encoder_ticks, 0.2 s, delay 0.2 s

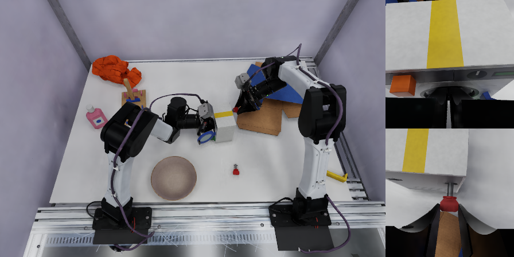R joints 8 126 104 -75 -56 -98, 391 -126 98, -17 82 -54, 98 21 1, 23. L joints -30 121 53 49 52 17, 341 -43 56, 11 -98 -19, -99 -11 -3, 0. Camera -137 47 855, 50 1 -86, -1 -100 -2
2135,3484,3236,1195,1407,929,23,1703,3427,2654,2601,2637,2247,0

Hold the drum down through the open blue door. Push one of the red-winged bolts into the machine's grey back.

2155,3473,3224,1230,1397,966,0,1704,3429,2647,2578,2619,2250,0
